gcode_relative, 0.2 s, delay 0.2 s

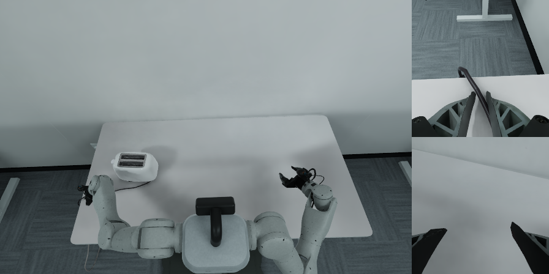R 363 -408 181, 77 30 -56, 38 -92 4, 82. L 313 736 15, 2 65 -76, 100 -3 0, 18. Camera -137 18 1308, 55 0 -84, -3 -100 -2

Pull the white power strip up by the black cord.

T2 G91 G1 X0.3 Y0.1 Z-3.5 A0.0 B0.0 C0.0 S17.9
